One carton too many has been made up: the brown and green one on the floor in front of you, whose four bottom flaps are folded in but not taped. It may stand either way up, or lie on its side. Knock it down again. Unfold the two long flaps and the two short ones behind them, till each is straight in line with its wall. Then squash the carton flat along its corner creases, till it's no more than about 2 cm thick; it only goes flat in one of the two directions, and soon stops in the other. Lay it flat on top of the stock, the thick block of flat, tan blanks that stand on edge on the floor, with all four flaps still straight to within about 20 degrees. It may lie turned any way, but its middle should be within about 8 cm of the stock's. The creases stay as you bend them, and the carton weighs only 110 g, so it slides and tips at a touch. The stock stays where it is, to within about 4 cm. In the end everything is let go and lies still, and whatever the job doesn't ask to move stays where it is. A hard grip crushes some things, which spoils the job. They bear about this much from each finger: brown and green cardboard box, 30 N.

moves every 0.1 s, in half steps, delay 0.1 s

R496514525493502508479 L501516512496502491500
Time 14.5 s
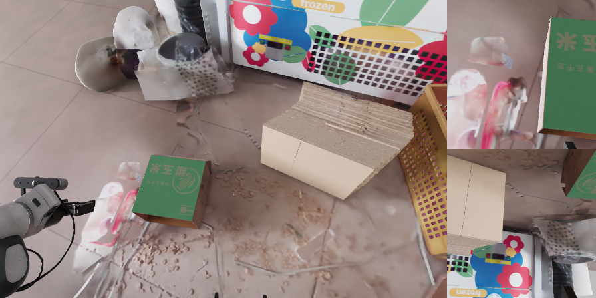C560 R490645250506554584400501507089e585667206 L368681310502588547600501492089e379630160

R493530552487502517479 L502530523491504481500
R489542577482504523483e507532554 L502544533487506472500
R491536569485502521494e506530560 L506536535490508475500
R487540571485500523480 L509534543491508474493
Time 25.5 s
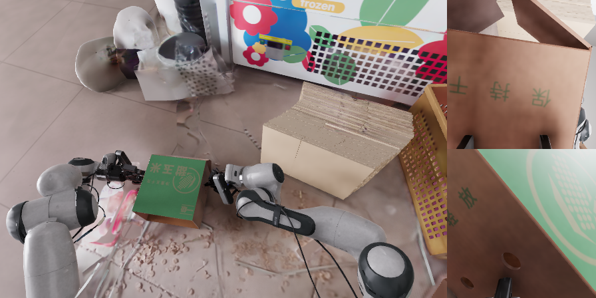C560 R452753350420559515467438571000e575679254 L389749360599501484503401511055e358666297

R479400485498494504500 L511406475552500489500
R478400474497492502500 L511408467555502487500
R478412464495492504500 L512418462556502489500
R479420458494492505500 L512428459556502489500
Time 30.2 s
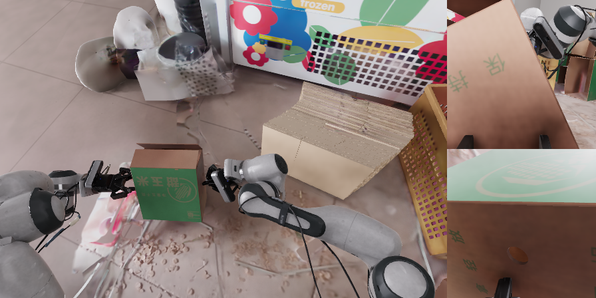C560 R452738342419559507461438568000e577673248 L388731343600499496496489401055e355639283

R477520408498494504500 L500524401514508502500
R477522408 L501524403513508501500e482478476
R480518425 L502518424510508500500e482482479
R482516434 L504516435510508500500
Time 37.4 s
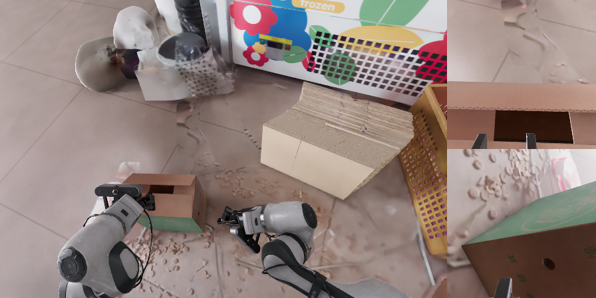C560 R468735305422562512448426543000e586674201 L411697321504574567600501493035e419652159

L544496500490506500500
L544496500490506500500
L540496501492506499500
L528498502492504499500
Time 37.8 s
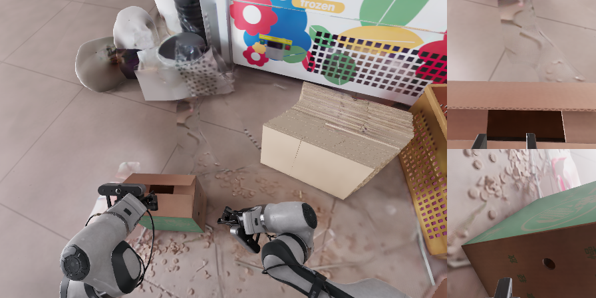C560 R468735305422562512448426543000e586674201 L415696321505576565600501492035e420652160

L516500501
L506502501
hold
L500504500
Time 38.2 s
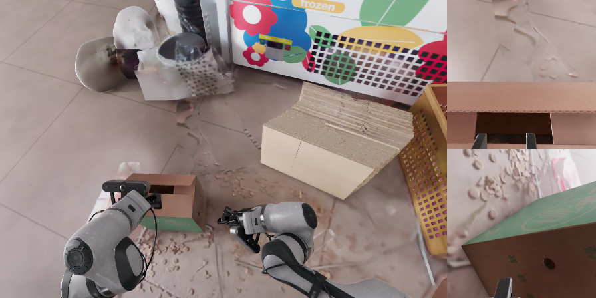C560 R468735305422562512448426543000e586674201 L417696321505577564600501491035e421652161

L502504499
hold
hold
hold
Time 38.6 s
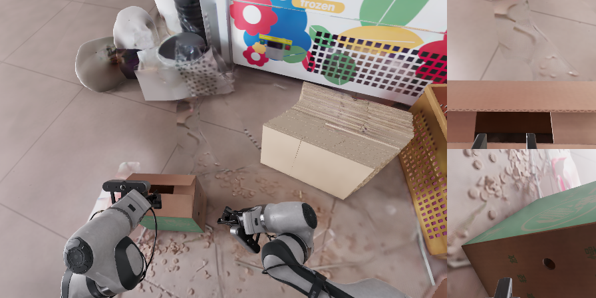C560 R468735305422562512448426543000e586674201 L417696321505578563600500491035e421651161

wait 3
L502514513
L503530528
L505546541
L505558551
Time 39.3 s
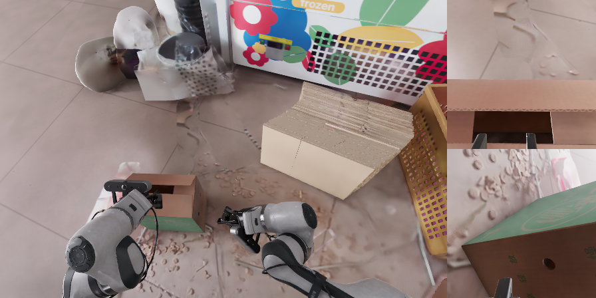C560 R468735305422562512448426543000e586674201 L417699322505578563600500491035e422649164

L504560559
L503558562
L504540549
L503524535
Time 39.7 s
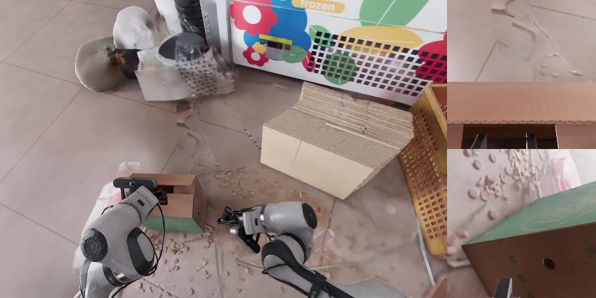C560 R468735305422562512448426543000e586674201 L417708328505578562600501491035e425642171

L504490532487500499500
L504464532474500502500
L500452534458500503500
L497448537451498501500
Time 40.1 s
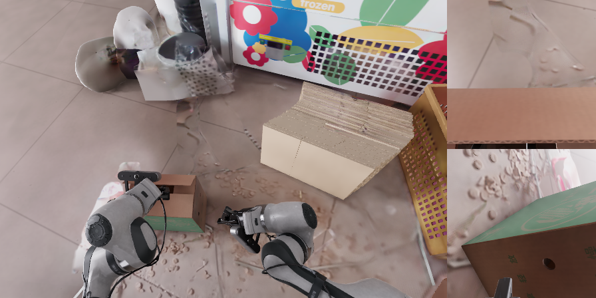C560 R468735305422562512448426543000e586674201 L419706331504584554599502489035e428637180

L498456541447496502500
L501464542446496500500
L504472546446496500500
L508476551444498498500
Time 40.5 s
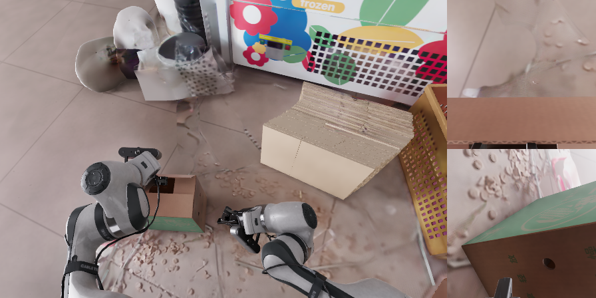C560 R468735305422562512448426543000e586674201 L417700335501595531599503490035e430630196

L512482558443498500500
L517486564443498500500
L518488551459498498500
L518486534474500494500
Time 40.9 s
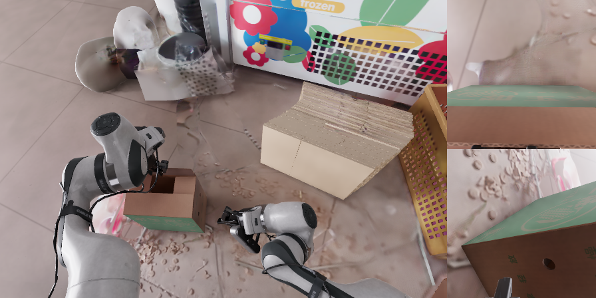C560 R468735305422562512448426543000e586674201 L417699343497600505600503491035e427622216

L513498488485500493500
L510514446490500497500
L505530422490500500500
L499540407491498501500e509508431
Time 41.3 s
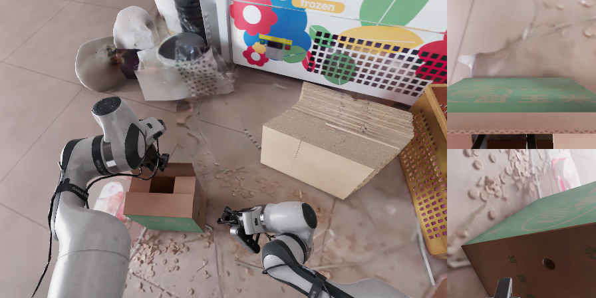C560 R468735305422562512448426543000e586674201 L419699341501600499599499490035e424619222

L493560426488498504500
L489576448482498506500
L487588472479498505500
L489594485476498505500
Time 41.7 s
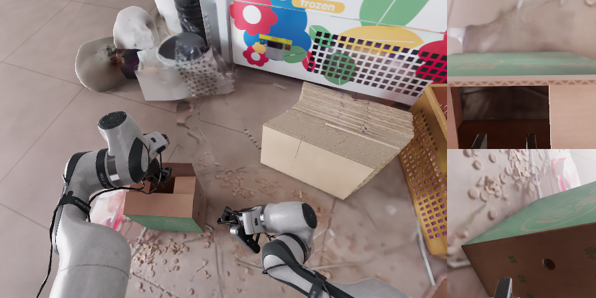C560 R468735305422562512448426543000e586674201 L419708331500600492599500489035e424619220

L489572481466498505500
L491544474456498505500
L497518465450498502500
L501502464447498502500
